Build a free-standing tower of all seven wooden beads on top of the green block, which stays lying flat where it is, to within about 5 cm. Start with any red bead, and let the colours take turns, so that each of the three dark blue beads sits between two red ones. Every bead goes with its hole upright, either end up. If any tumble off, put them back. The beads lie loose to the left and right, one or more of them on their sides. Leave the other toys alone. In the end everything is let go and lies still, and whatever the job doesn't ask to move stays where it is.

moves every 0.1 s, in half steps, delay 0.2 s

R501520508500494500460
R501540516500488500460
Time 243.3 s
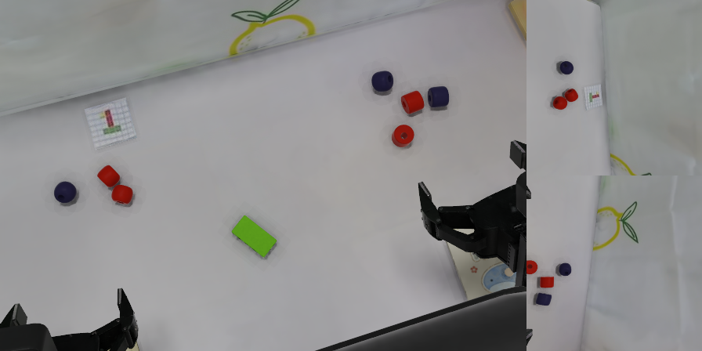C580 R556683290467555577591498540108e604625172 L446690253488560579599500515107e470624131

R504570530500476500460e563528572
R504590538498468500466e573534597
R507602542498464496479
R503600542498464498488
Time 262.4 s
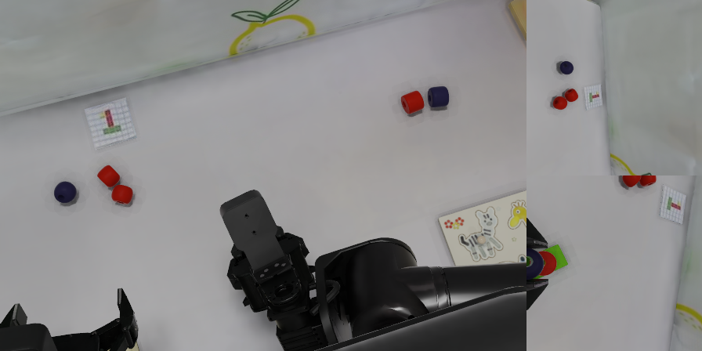C580 R498717270478585548590498544030e593647247 L446690253488560579599500515107e470624131

R491504515504500500490
R493504512
R495506508
R498508504e497504488
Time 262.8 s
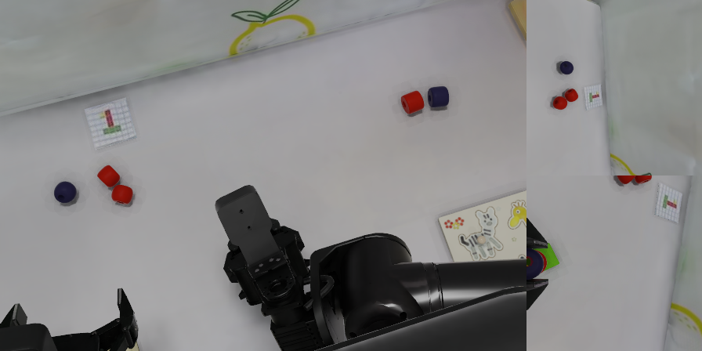C580 R497718272479584550590496544030e592647247 L446690253488560579599500515107e470624131

R500506504e499504488
R500504500
hold
hold
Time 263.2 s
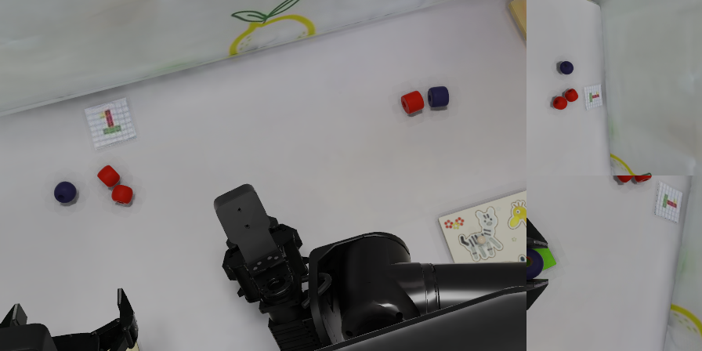C580 R497719273479584550590496544030e591648246 L446690253488560579599500515107e470624131

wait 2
R500498500502500500518
R500498500502500500518
R500500498500500500516
R500500498500500500505
hold
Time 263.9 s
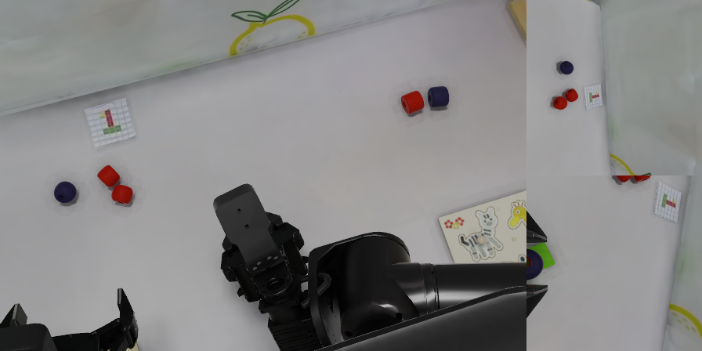C580 R497719273479583551590496544045e591648246 L446690253488560579599500515107e470624131

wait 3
R502488496
R503476492
R511462491500494500500
R519450491500490500500
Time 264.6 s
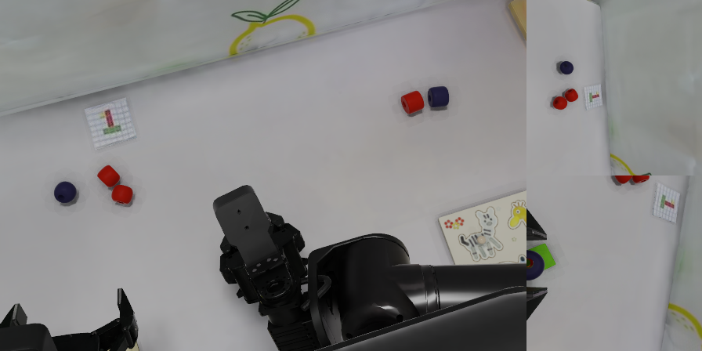C580 R497717272479583551590496544046e593647247 L446690253488560579599500515107e470624131

R535458514498470500500
R544472533496450498500e574446557
R564480564498446494500e579428569
R569480572496446494500
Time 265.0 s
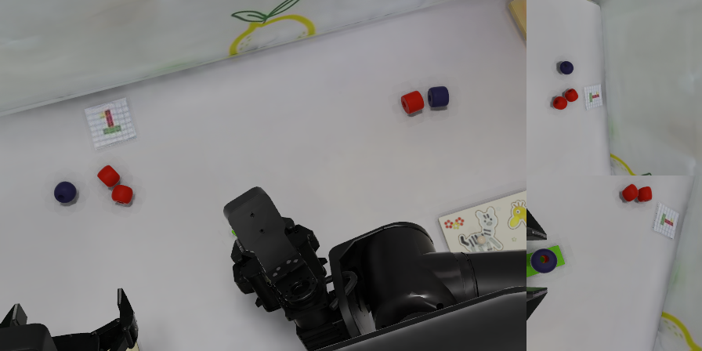C580 R501710271470585544581498558046e600642251 L446690253488560579599500515107e470624131

R578484583495446490500
R582488589495448486500
R582492591497450482500
R584496593497452478500
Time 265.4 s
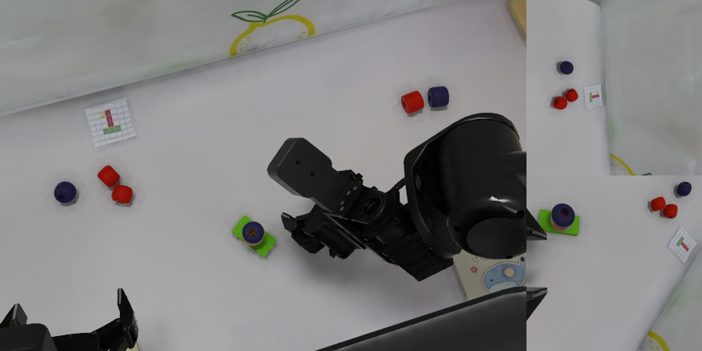C580 R516708284460589521547500588046e613625266 L446690253488560579599500515107e470624131

R582500589496452476500
R582504589498454474500e496452536
R577508581500454472500e486460535
R575510575502454470500
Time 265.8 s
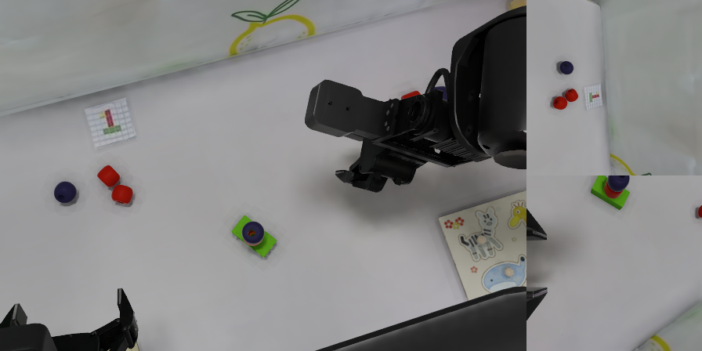C580 R532709299469595504512500599046e615612276 L446690253488560579599500515107e470624131

R567512568504454468500
R562514564506454466500
R550516553508460469500
R545518545508468473500
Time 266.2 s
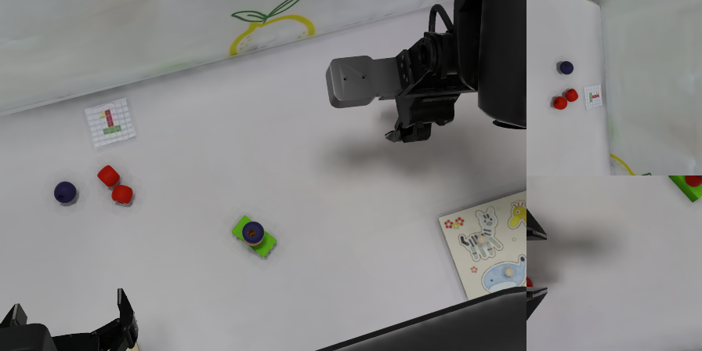C580 R546712312491600498478500598046e611606283 L446690253488560579599500515107e470624131

R532516530505482484500
R526514524503492492500
R515508515
R506502506
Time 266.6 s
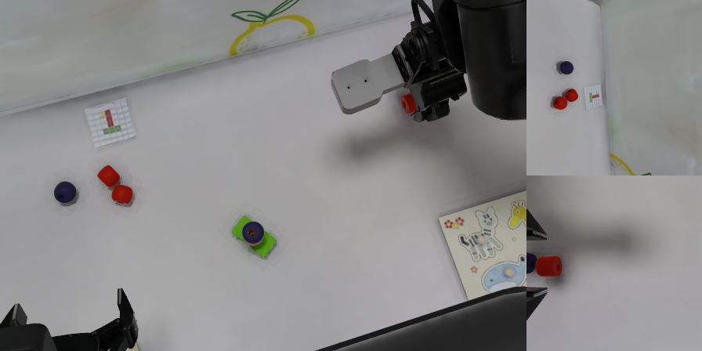C580 R553715318503600502463500593046e606604286 L446690253488560579599500515107e470624131

hold
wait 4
R500508502500500498500
R500516502502500494500
R504530500503500490500
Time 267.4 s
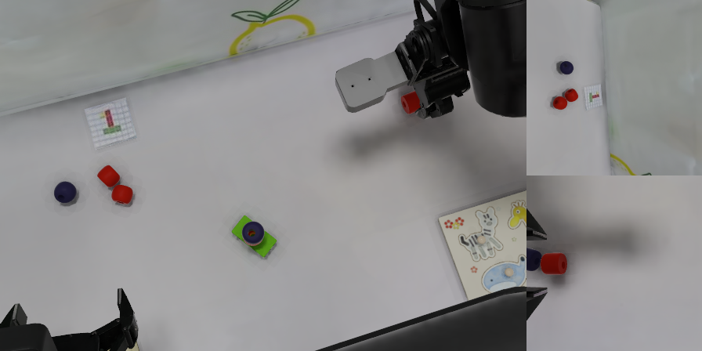C580 R553716319504600502463499593046e604605287 L446690253488560579599500515107e470624131

R504542498505498486500
R504546498505498486500
R504546496505498486500
R506540498503500492500
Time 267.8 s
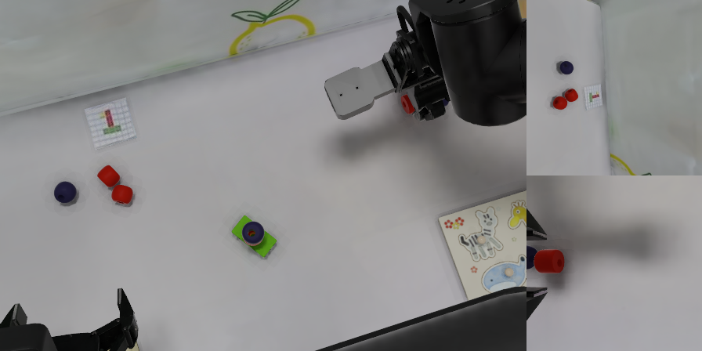C580 R553722320513599506462500592046e599608287 L446690253488560579599500515107e470624131

R504534496
R504524500
R500516500
R500508500
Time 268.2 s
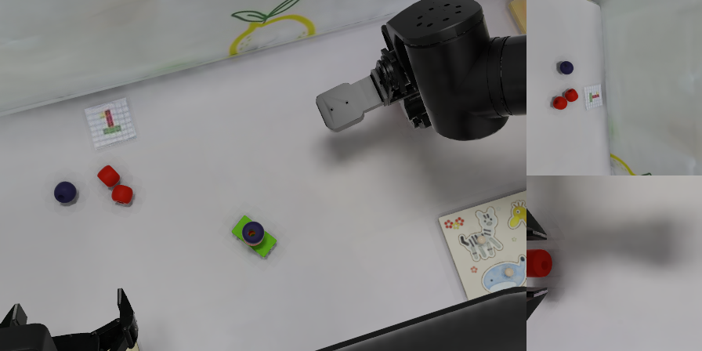C580 R554729320516598507462500592046e594612287 L446690253488560579599500515107e470624131

hold
hold
hold
R500500498500500500460
